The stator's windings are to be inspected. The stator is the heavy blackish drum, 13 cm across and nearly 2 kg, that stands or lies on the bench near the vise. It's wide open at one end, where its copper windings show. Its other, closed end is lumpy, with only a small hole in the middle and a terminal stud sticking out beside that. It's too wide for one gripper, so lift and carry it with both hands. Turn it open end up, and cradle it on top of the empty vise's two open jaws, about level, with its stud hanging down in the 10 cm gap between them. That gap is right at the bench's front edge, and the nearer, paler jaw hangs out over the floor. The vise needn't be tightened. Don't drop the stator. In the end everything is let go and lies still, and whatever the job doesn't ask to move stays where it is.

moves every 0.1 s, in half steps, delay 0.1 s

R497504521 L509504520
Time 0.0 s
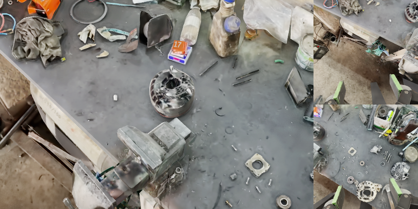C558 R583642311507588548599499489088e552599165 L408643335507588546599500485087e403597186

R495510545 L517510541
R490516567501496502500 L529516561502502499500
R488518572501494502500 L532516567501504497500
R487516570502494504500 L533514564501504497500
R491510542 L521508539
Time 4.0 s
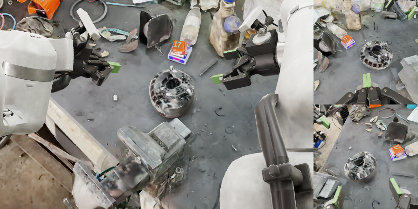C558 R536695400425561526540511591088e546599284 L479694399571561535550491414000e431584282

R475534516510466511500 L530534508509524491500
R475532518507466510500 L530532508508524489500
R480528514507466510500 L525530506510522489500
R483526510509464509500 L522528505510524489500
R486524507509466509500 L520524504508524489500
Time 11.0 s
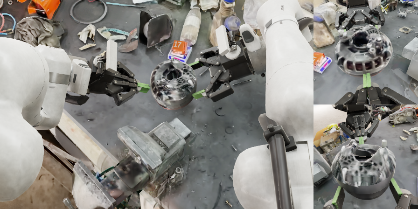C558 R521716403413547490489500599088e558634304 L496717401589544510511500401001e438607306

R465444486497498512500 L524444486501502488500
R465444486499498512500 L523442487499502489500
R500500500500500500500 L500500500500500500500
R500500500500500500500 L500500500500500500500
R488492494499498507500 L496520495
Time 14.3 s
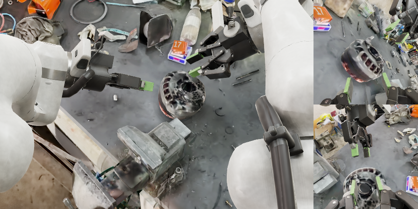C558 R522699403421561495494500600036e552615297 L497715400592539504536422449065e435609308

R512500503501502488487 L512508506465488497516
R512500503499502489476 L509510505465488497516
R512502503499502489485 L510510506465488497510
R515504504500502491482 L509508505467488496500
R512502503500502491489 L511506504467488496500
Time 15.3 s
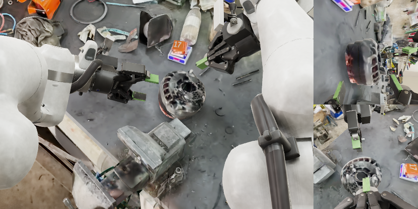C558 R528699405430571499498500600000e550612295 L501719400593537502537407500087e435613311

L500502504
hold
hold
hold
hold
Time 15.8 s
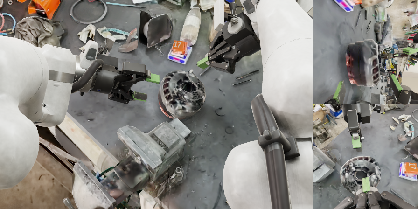C558 R529700405430571499498500600000e550612295 L502719401593537502537407501087e435614311

hold
hold
L512506506500504500500
L520512510499508503500
L528518509499506503500
L529516504
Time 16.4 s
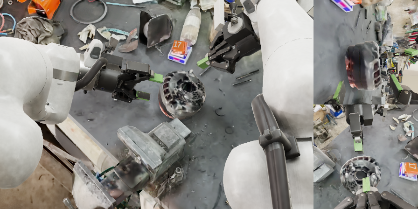C558 R529700405430572499498500600000e550613295 L504721402593537499537407500087e435616313

L528512498500498504500
L529512500
L527508501
L521508501499500503500
L514508502
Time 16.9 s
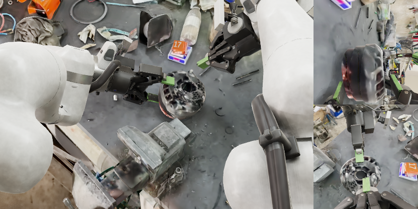C558 R529700405430572499498500600000e550613295 L512724402592539499539408500087e438619313

L513504500
L509502500
L502498504
L501496502
L504492503
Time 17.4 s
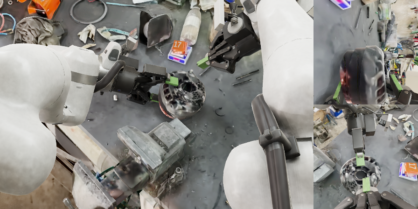C558 R529700405430572499498500600000e550613295 L514724402592540499540408500087e439620313

L504488503
L506482504501500497500
L507476501501500493500
L509470500500500491500
L509466500499500489500
L511464499500500487500
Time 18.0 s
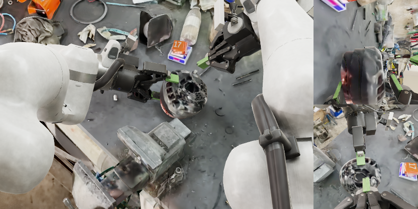C558 R529700405430572499498500600000e550613295 L514721403593536499536407500088e438620313

L511464499500500482500
L510468498499500483500
L510472498499500485500
L513474498500500487500
L510480498501500488500
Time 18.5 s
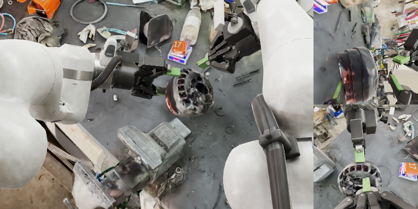C558 R529700405430572499498500600000e550613295 L517714403597524499524403500087e436619314

L506486499500500491500
L504490500
L504492500
L502496499
hold
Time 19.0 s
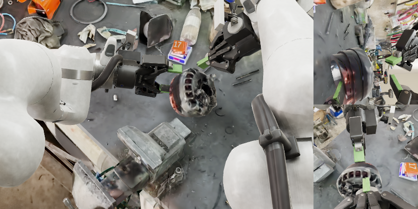C558 R529700405430572499498500600000e550613295 L518711403598518500518402500087e435620315

hold
hold
hold
hold
hold
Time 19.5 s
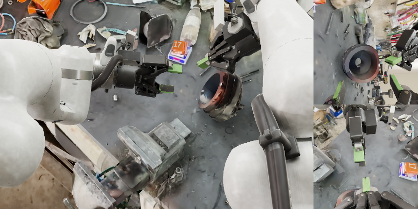C558 R529700405430572499498500600000e550613295 L518711403598518500518402500087e435620315

hold
hold
hold
hold
hold
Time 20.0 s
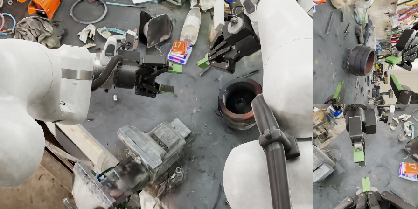C558 R529700405430572499498500600000e550612295 L518711402598519500519402500087e435619314

hold
R510492489501502497500 L504486503496498500500
R523482478 L504474505490496502500
R531476468503502492500 L510466506480488505500
R532482465506502488500 L512470506471482509500
R527492463507502488500 L518474505469480510492
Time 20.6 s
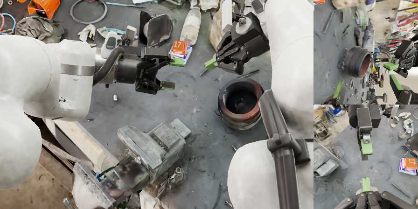C558 R534696401433574500499499600000e550607291 L519706404598521503521403513087e435615312

R523494460506502490500 L522474505469482510492
R528496460504502489514 L525478506469482508487
R528498460506502488500 L525480506469482508494
R523504460506502488509 L529482504469482510489
R521506461506502488500 L532482502469482510494
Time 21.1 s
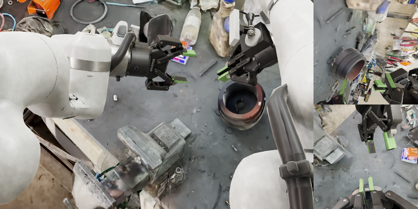C558 R541695392441580505500494600013e549596282 L525699405594532512524414544072e439607305

R522508463506502488504 L534486502469482510487
R520510464506502488507 L535490503469482510493
R519514465506502490513 L536492505469482510487
R518516467506502490508 L539492504469482510494
R517518470506502488513 L538496502469482510489
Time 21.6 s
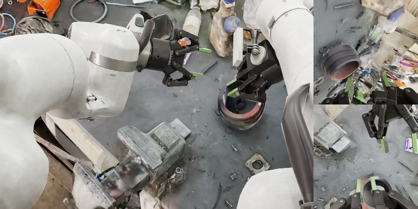C558 R546697383449585510501489599024e548589274 L534696405588545516521433571055e443605301

R515520471506500488507 L538500502469482510494
R511520477504500489513 L538504502469482510493
R510524480504502489508 L540506501468482511500
R508524485505502491510 L539508499468482511500
R506526488505502491500 L538512500469484510500
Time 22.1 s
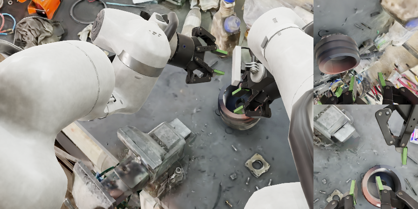C558 R550703378457589513500485599042e548586270 L544696404581557516512459590046e450607298

R504518494504502494500 L535514499471484509500
R499510498 L530514499475486508500
R497506499 L523512498480490505500
R502504499 L516512497488494503500
R502504499 L513510498495498503500
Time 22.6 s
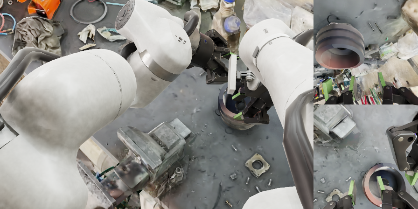C558 R550706377461591515500484599046e547586269 L552698403575565512502480598046e455612298

L514508498
L513510498498498501500
L511512499
L513510498496498502500
L509506500
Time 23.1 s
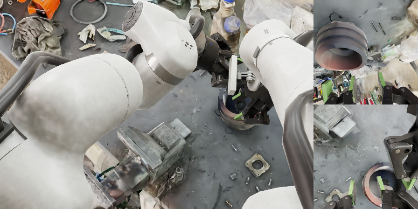C558 R550706377461591516501483599046e547586269 L555700402574566511501483598046e457614298

L504504503
hold
hold
hold
hold
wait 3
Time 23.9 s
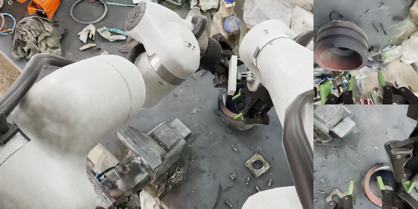C558 R550706377461591516501483599046e547586269 L556701402574567511500484599046e457615298

hold
R503512501 L503512501
R506524504 L506524504
R511536508 L510536506
R511538510 L513538509
R510536511 L513534509
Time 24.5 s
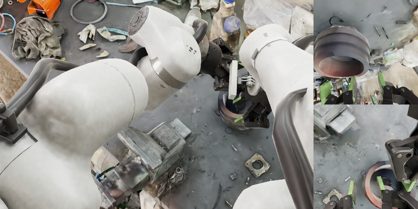C558 R552712378461591516501483599046e546588272 L557707403573567510501484599046e458619300

R509536509 L512532507
R507530510 L510526506
R506524508 L507522506
R505516506 L507516506
R504514505 L504512505
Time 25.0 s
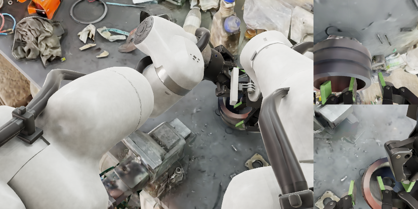C558 R554719379461591516501483599046e545592277 L559714404573567510501484599046e460626302

R502510504500500500490 L504508503501500497489
R502506504500500500490 L504502503501500497489
R500502504501500502460 L501500502502500499460
R501500502501500502465 L501500502502500499465
R501502502500500500466 L500500500500500500468
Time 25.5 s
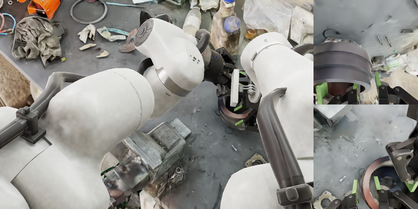C558 R554721379461591516501483599029e545593278 L559716404574567510501484599028e460628303

R500500500498500501476 L500500500500500500477
R500500504500500500481 L501500497500500500481
R500500504500500500481 L501500497500500500482
R500500504500500500481 L501500497500500500482
hold
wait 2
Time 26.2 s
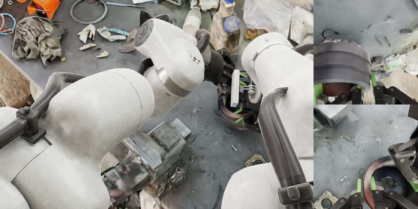C558 R554721379460591516501483599018e546593279 L559716405574566511500483599019e460628303

hold
R500498504 L501498497
R500496504 L502496499
R501492506 L502492499
R501488506 L502486499
R501478506 L503478501
R502470508 L503470501
R502460510 L503460501
R503458507 L502458499
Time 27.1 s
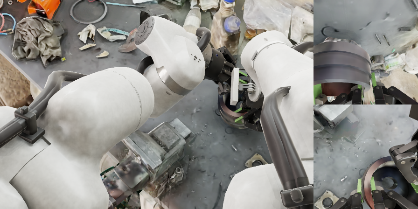C558 R554719379461591515500484599018e546592278 L559713405574567511500483599019e460627302

R503470505 L502472499
R503484505 L504484498
R503490507 L504492498
R504488509 L503488501
R504486509 L503486501
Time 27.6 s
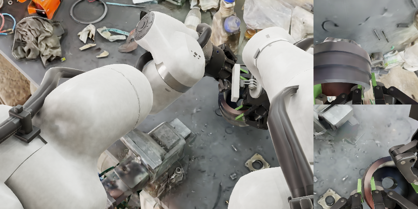C558 R554716379460591514501485599018e547591276 L559711405573567511500484599018e459624302

R504486509 L503486501
R504486509 L503486501
R504486509 L503486501
R504478509 L503478501
R503470507 L503470501
R500456504 L499456498
R498448501 L496448497
R491438495 L490438494
R489434490503498501490 L485434492
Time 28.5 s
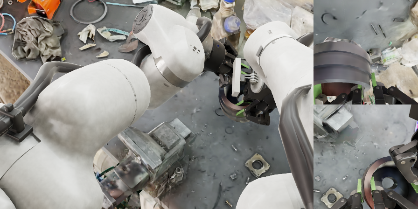C558 R553710379461591515501484599018e548588272 L559704405574567511501483599018e458620300

R481428483501494502490 L475430485497496499490
R476426478498492501490 L468430484496492497490
R472428473496490500490 L461432479496490500490
R469432473494488501490 L457436479496488500490
R466438470495488503490 L453444476494488501490
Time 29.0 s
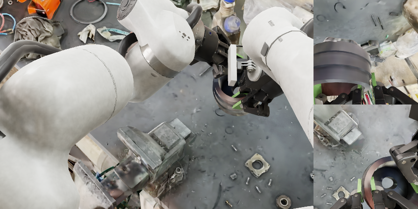C558 R547694374460591511495486599018e551581262 L551689400573567513495487599018e453606294

R464440471495488503490 L450446475496488500490
R460444468496488500490 L447450472496488500490
R460446466494488501490 L446452470496488500490
R459450464494490501490 L445456468496488500490
R458454467495490503490 L446458470495488498490
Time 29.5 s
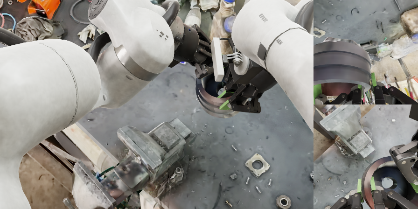C558 R536682365458591500484492598018e554577254 L538679392571568517484492598018e444591284

R457456465496490502490 L443460469495488498490
R457458465496490502490 L443462467496490500490
R457460465496488502490 L443464467496490500490
R457460465496488500490 L443466467496488500490
R455464466496488500490 L441468468496488500490
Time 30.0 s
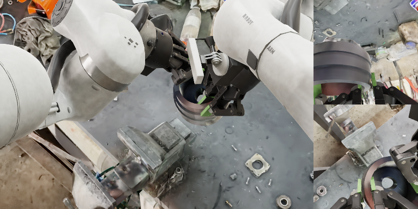C558 R524674356458590492475497597018e556575248 L523672383569570520475498597018e433581274

R454464464496490500490 L440468467496490500490
R454466464495490503490 L442470466495490498490
R454468464495490503490 L442472466495488498490
R454472464495488503490 L442476466496488500490
R455472466496490502490 L440476467496490500490
